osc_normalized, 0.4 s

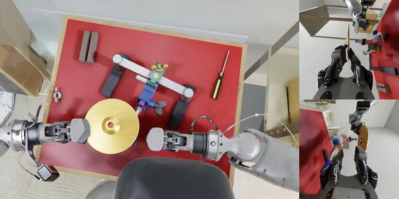R 247 35 214, -6 100 -1, 0 1 100, 35. L 243 192 272, 18 -98 6, -4 -7 -100, 4. Camera 179 26 1255, 16 2 -99, 13 -99 0

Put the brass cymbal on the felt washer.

[0.000, 0.000, 0.000, 0.000, 0.000, 0.000, 0.40, -0.042, -0.015, -0.053, 0.039, -0.084, -0.071, 1.00]
